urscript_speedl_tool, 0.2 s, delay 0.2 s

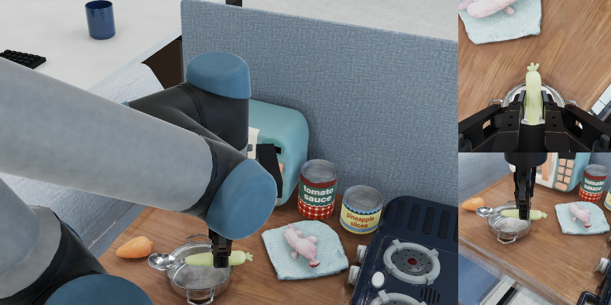R -13 587 614, 0 100 0, 6 0 -100, 19. Camera 647, 0 56 83, 100 0 0

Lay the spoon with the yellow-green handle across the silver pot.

speedl(in_tool([-0.001, -0.005, -0.049, 0.00, 0.00, 0.00]), a=5)
rq_move(147)
